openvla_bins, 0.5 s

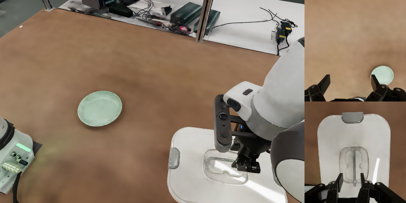R 219 143 511, 0 60 80, 14 -79 59, 43. L -350 -466 762, -1 66 75, 92 31 -26, 88. Camera 733, 0 -61 -79

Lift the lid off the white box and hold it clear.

127 145 152 128 128 128 121 128 128 128 128 128 128 255
